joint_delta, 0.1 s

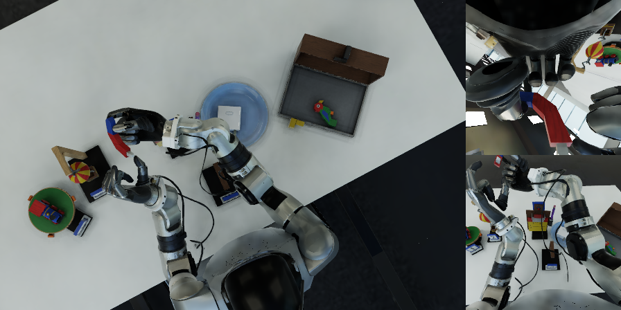R joints -72 12 -14 39 61 53 -12, 386 143 360, 11 68 73, -57 -56 60, 15, tips -4 -75 134, -5 -104 131, 5 -76 88, 19 -80 86, 30 -85 75. L joints -14 8 -9 -14 34 -3 57, 310 149 344, 71 -36 60, -11 78 61, 41, tips -5 70 137, -6 124 135, 7 79 84, 22 81 85, 36 82 77. Camera 183 -22 1339, 6 -3 -100, -40 -92 0

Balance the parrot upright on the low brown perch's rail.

R500500500501500500500485t500500500m500500500l500500500 L453496500531501518492498t500500500i500500500l500500500
